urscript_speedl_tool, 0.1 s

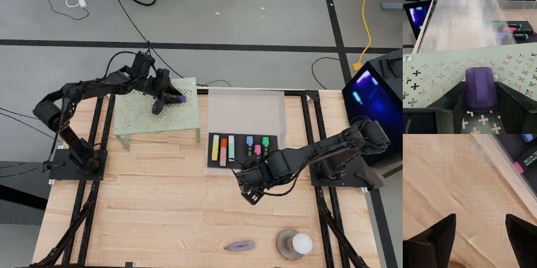R 197 897 207, -2 100 5, 71 -2 71, 45. L -93 871 537, 87 49 -10, -9 -4 -100, 26. Camera 1032, -1 91 40, 100 1 0

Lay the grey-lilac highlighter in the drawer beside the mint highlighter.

speedl(in_tool([-0.114, -0.269, 0.082, 0.06, -0.06, -1.28]), a=5) # right
rq_move(107) # right
speedl(in_tool([0.091, 0.158, -0.028, -0.16, -0.28, 0.01]), a=5) # left
rq_move(255) # left
